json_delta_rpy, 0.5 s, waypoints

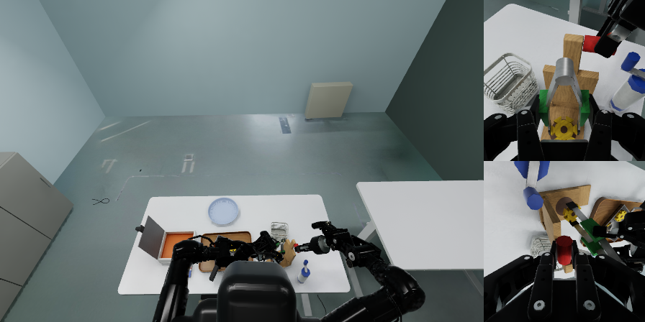R 349 -260 201, 21 48 -85, -27 87 42, 22. L 360 -172 176, 33 -67 -66, -89 -45 1, 53. Camera -54 -2 1239, 69 1 -72, 0 -100 -2

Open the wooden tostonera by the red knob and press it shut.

{"right": {"position": {"x": -8.8, "y": 29.7, "z": 0.3}, "rotation": {"roll": 0.2, "pitch": 0.0, "yaw": 0.0}, "grip": 0.00}, "left": {"position": {"x": 16.5, "y": 70.9, "z": 10.4}, "rotation": {"roll": -0.1, "pitch": -0.6, "yaw": 3.5}, "grip": 0.49}}
